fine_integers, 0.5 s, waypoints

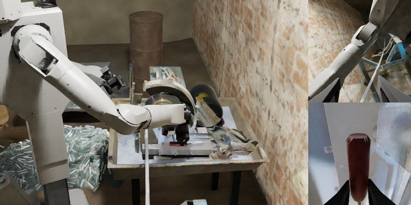R 651 -227 66, 10 16 -98, 40 90 18, 24. L 369 -38 368, -17 -94 29, -91 3 -42, 51. Camera -171 -1661 1260, 36 79 -50, 91 -42 0
65062,-22738,6632,6408,29996,2716,2431,36896,-3822,36778,6572,-12913,15656,5144

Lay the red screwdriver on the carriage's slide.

65557,-23098,6559,6410,29962,2609,4166,36772,-3934,36746,6557,-12890,15632,5230
